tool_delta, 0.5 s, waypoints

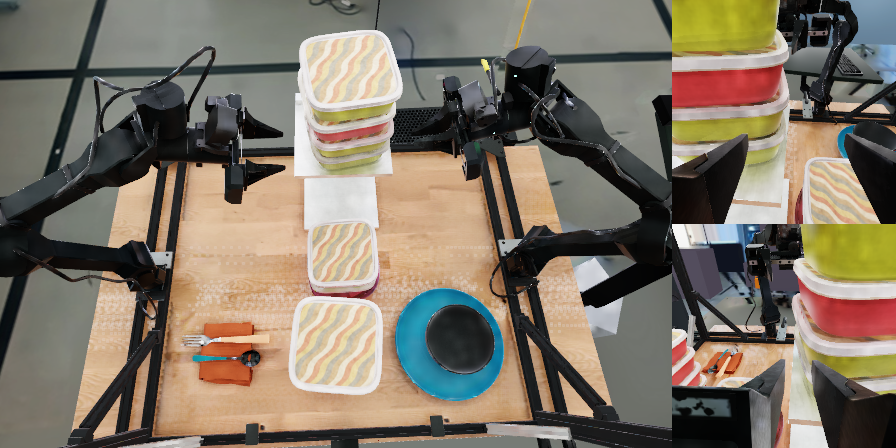R 149 570 405, -96 27 -10, -9 4 100, 17. L -101 566 374, 96 27 11, 11 -1 -99, 65. Camera 968, 0 92 38, 100 0 0

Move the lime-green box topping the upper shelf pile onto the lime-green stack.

R560587471505500500499 L565424497504500498501
